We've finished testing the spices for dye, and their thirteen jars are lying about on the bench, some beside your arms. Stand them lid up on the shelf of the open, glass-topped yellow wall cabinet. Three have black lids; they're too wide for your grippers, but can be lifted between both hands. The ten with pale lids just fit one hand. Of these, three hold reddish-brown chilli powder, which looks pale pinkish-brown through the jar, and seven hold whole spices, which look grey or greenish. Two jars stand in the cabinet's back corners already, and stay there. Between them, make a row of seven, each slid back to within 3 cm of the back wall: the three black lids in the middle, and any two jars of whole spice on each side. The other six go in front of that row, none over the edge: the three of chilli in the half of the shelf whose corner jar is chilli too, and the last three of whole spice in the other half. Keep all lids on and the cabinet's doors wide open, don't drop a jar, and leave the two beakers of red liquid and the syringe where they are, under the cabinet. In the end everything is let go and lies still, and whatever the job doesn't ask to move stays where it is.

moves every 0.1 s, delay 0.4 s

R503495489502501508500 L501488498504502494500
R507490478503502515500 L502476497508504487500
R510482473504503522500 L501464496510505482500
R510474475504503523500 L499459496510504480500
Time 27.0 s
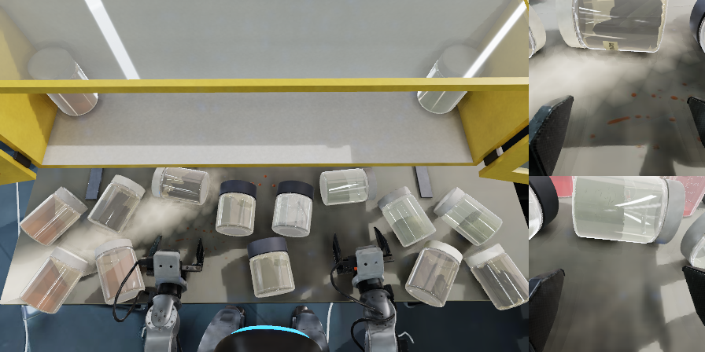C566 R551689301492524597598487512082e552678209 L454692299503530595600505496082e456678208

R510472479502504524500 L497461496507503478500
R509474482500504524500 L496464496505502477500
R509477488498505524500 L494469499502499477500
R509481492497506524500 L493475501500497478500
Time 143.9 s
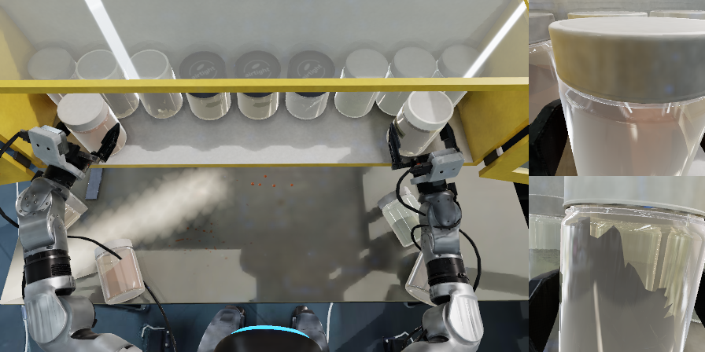C566 R571636341482469593598489516081e575647252 L424635341533500594594501467079e426637254

hold
hold
L498495500
L497493499
L497494499
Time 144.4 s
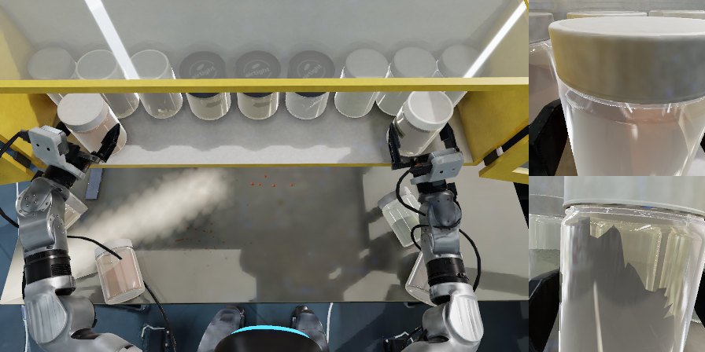C566 R571635340482469593598489516082e575647252 L424636341534501594594501466080e426637254

R503500489 L496495491
R506500477 L494495482
R508499468499499501500 L493494477
R509499467498499502500 L495493477
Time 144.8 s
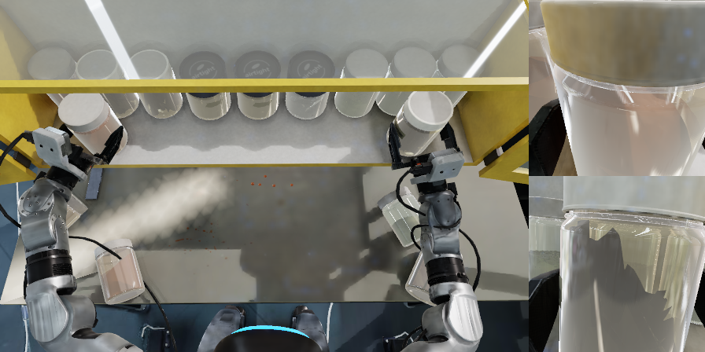C566 R571635340482468593598489516082e575647251 L424637341535502594594500465082e426638253

R509498474491497503500 L495493477500501497500
R513497481485496503500 L491491477497501497500
R513502487479496504500 L490493479492501495500
R511511490476496506500 L491501480486501493500
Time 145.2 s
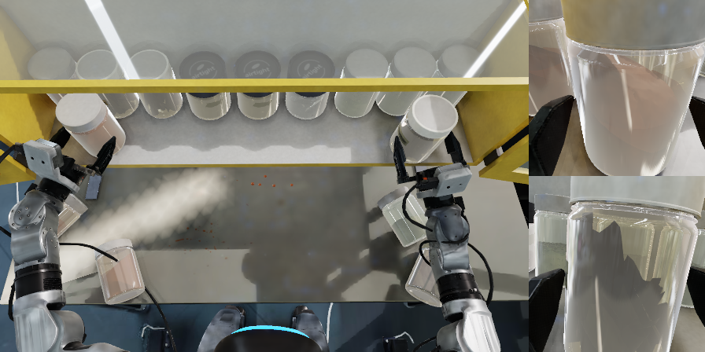C566 R573637332481471594598488516082e579645244 L421638335533503594594501467082e423636247

R511514490475497506500 L492509481482500492500
R513514489476497506500 L493511481481500492500
R514517487476498506500 L494516481480499492500
R514519485476499506500 L492519480479498493500
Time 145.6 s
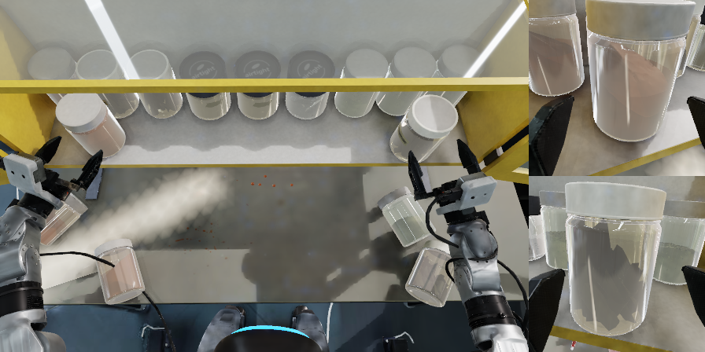C566 R577636325478487597597493522082e583636235 L417637327534509594594497466082e421631241

R516519482476501506500 L494521479480497493500
R516521480476502506500 L494523477479496493500
R517524478476503507500 L495524476480496493500
R517524476476504507500 L499524476480497491500
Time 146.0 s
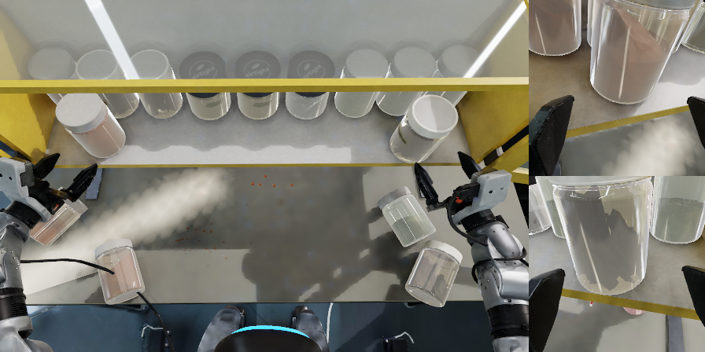C566 R580641321473513595596507526082e583627232 L416641321536527589593482468082e421626238

R518526474476505507500 L499525474480497492500
R518527471476506508500 L498527472479496492500
R518529469476507508500 L497527471480495493500
R517528467476508508500 L499528471479495493500
